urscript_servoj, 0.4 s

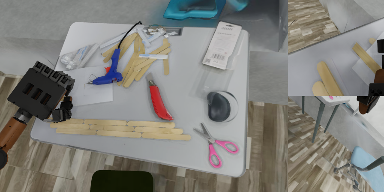R joints 85 -98 57 70 -104 -126 -42, 335 -560 118, 79 -1 -61, 3 100 1, 150, tips -94 -46 167, -184 -207 116, -161 -231 111, -38 -91 42, -19 -109 35. L joints -133 -65 -20 49 -104 43 -122, 684 258 12, 22 15 -96, 94 24 25, 13, tips -96 84 139, -80 92 138, -56 107 136, -37 91 42, -19 109 35. Camera 435 -242 727, 34 28 -90, 21 -95 -22
servoj([1.4822, -1.7130, 0.9875, 1.2222, -1.8238, -2.2053, -0.7413]) # right
rq_move(0) # right
set_thumb([-0.094, -0.046, 0.167]) # right
set_index([-0.184, -0.207, 0.116]) # right
set_middle([-0.161, -0.231, 0.111]) # right
set_ring([-0.038, -0.091, 0.042]) # right
set_little([-0.019, -0.109, 0.035]) # right
servoj([-2.3183, -1.1266, -0.3464, 0.8506, -1.8128, 0.7479, -2.1262]) # left
rq_move(233) # left
set_thumb([-0.096, 0.084, 0.139]) # left
set_index([-0.080, 0.092, 0.138]) # left
set_middle([-0.056, 0.107, 0.136]) # left
set_ring([-0.037, 0.091, 0.042]) # left
set_little([-0.019, 0.109, 0.035]) # left

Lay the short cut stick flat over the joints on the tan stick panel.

set_index([-0.184, -0.206, 0.116]) # right
set_middle([-0.160, -0.230, 0.112]) # right
set_little([-0.019, -0.109, 0.034]) # right
servoj([-2.3109, -1.1058, -0.3417, 0.8754, -1.8196, 0.7534, -2.1242]) # left
rq_move(234) # left
set_thumb([-0.096, 0.083, 0.139]) # left
set_little([-0.018, 0.109, 0.035]) # left
